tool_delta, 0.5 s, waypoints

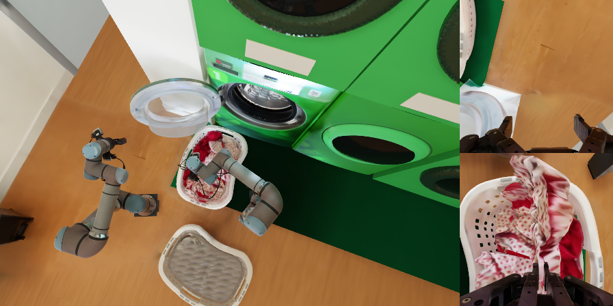R -202 1696 301, 2 100 3, -92 1 40, 9. L -685 1473 454, -2 88 47, -100 1 -5, 87. Camera 2087, 0 97 24, 100 0 0

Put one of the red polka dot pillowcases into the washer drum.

R483450342500500499491
